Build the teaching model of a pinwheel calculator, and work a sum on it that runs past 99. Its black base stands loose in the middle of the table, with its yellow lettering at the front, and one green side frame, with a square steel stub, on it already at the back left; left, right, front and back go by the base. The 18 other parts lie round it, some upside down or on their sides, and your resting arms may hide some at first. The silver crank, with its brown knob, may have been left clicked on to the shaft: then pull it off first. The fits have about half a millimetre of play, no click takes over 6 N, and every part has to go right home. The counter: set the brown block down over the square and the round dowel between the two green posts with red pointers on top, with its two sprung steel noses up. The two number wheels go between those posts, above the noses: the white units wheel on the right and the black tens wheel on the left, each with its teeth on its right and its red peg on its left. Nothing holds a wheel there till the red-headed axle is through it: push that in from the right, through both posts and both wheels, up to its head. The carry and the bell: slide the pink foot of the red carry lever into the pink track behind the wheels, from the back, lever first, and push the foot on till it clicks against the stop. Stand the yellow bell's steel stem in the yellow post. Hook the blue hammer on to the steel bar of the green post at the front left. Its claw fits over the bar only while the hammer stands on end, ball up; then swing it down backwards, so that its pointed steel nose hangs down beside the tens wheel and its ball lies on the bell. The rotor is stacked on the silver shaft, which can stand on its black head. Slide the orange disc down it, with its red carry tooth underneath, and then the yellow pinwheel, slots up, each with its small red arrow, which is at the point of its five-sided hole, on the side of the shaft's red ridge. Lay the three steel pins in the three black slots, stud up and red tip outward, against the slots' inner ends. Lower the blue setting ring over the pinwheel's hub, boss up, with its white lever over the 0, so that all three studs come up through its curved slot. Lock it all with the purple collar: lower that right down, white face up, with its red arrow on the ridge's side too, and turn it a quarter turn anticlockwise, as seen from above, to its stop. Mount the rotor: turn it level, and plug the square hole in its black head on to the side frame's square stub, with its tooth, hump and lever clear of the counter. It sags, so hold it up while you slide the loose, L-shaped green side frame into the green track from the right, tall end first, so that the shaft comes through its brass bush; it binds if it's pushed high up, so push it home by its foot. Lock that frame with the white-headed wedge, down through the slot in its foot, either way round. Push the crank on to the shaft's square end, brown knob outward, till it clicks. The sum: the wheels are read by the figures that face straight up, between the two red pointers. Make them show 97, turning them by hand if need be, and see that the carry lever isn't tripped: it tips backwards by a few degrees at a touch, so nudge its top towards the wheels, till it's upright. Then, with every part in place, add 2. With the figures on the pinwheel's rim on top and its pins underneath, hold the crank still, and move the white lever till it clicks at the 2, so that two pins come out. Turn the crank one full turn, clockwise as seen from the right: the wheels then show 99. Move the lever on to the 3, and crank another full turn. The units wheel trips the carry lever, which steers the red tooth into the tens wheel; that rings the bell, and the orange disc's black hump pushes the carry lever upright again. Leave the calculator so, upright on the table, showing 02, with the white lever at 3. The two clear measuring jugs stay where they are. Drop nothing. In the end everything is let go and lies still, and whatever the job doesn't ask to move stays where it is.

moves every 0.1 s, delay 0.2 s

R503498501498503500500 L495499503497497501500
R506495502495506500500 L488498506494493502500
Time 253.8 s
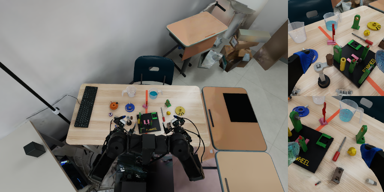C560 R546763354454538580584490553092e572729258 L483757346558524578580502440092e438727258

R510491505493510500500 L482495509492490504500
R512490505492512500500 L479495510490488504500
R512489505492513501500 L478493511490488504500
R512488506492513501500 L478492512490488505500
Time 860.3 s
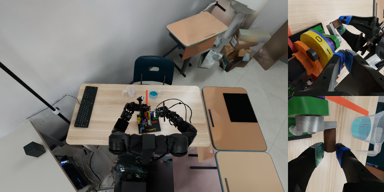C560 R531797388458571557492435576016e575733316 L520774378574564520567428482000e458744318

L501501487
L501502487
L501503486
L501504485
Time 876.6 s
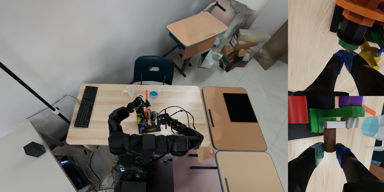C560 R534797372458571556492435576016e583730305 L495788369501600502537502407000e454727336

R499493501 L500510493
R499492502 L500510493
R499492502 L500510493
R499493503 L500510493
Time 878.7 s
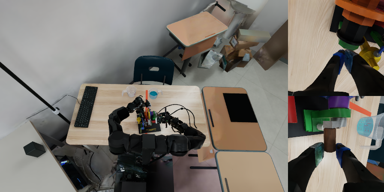C560 R534792373458572556492436576016e585728305 L495788369501600502537502407000e454727336

R500499501 L500510493
L500510493
L500510493
L500510493
L500510493
R500497502 L500510493
R500495504 L500510493
R499494505 L500510493
R499494505 L500510493
R500495505 L500510493
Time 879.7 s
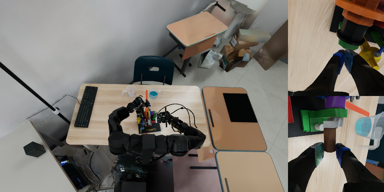C560 R533791374458571556492436576016e585728305 L495788369501600502537502407000e454727336

R500496506 L500510493
R500497507 L500510493
R500497508 L500510493
R500498508 L500510493
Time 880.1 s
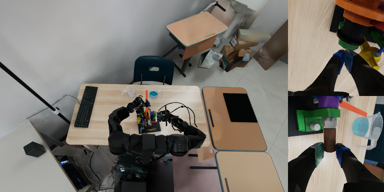C560 R533788376458571556492436576016e585727306 L495788369501600502537502407000e454727336

R500498507 L500510493
R500499508 L500510493
R500499508 L500510493
R499500509 L500510493
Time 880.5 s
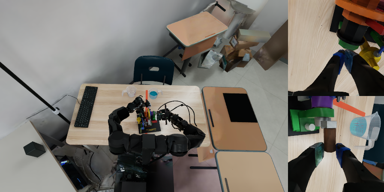C560 R533787378458571556492436576016e584728308 L495788369501600502537502407000e454727336

R499501509 L500510493
R498501510 L500510493
R499503510 L500510493
R499505510 L500510493
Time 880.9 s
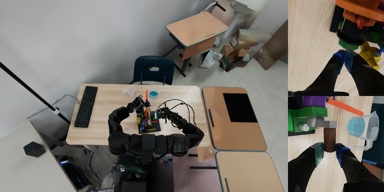C560 R532787382458571556492436576016e583728310 L495788369501600502537502407000e454727336

R499506509 L500510493
R499507508 L500510493
R499508508 L500510493
R499509507 L500510493
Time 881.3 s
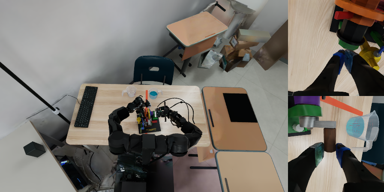C560 R532789385458571556492436576016e581729312 L495788369501600502537502407000e454727336

R499509506 L500510493
R500510505 L500510493
R499511504 L500510493
R499511502 L500510493
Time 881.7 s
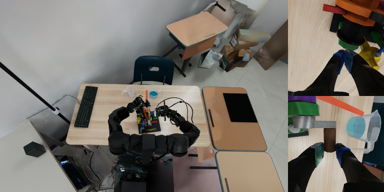C560 R532791387458571556492435576016e578730314 L495788369501600502537502407000e454727336

R499510500 L500510493
R500508500 L500510493
R500508499 L500510493
R500509498 L500510493
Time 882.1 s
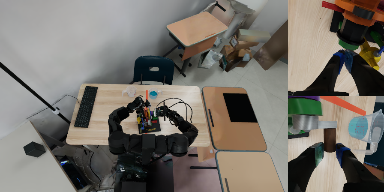C560 R531795388458571556492435576016e576732315 L495788369501600502537502407000e454727336

R500509497 L500510493
R500507498 L500510493
R500505498 L500510493
R500504498 L500510493
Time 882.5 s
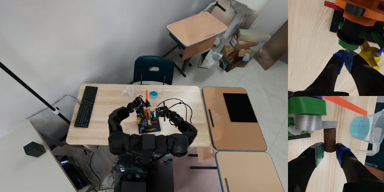C560 R531797388457570557493435576016e575732315 L495788369501600502537502407000e454727336

R500504499 L500510493
R500504498 L500510493
R500504498 L500510493
R500503499 L500510493
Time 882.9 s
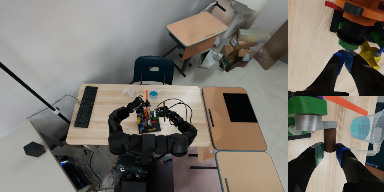C560 R531797388457570557493435576016e575732315 L495788369501600502537502407000e454727336

R499502499 L500510493
R499501499 L500510493
L500510493
L500510493
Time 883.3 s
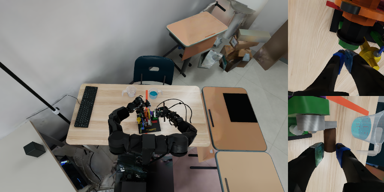C560 R532798388458571556493435576016e575733316 L495788369501600502537502407000e454727336

L500510493
L500510493
R500501500500500500516 L500510493
R500501499500500500516 L500510493
R500500499500499500512 L500510493
R503500500 L500510493
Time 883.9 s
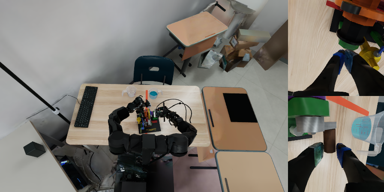C560 R531798388457571556493435576024e575733316 L495788369501600502537502407000e454727336

R503500501 L500510493
L500510493
L500510493
L500510493
L500510493
L500510493
L500510493
L500510493
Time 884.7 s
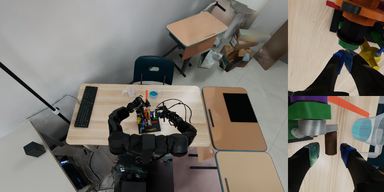C560 R531798388457571556492435576031e575733315 L495788369501600502537502407000e454727336

L500510493
L500510493
L500510493
R506490493500501501500 L500510493
R512480485500502501500 L500510493
R510479486499508506500 L500510493
R502482491498512512500 L500510493
R500486496497513513500 L500510493
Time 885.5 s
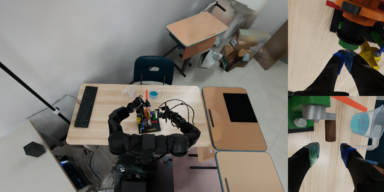C560 R535793385458570558495435576031e580731312 L495788369501600502537502407000e454727336

R502489499497514512500 L500510493
R503490500497515512500 L500510493
R503492499497515512500 L500510493
R506492498497515511500 L500510493
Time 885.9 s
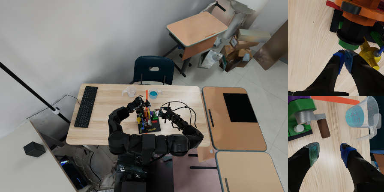C560 R536788384458565563521440577031e583730306 L495788369501600502537502407000e454727336

R508492498496515511500 L500510493
R510493497495515511500 L500510493
R511493496495515511500 L500510493
R512495494495514511500 L500510493
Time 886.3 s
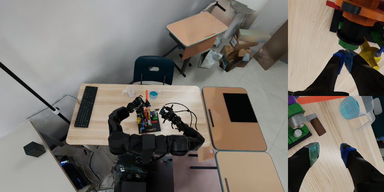C560 R539785383462562568547449572031e584731302 L495788369501600502537502407000e454727336

R512495494495514511500 L500510493
R514495493494515510500 L500510493
R514494492494514510500 L500510493
R514495490494514511500 L500510493
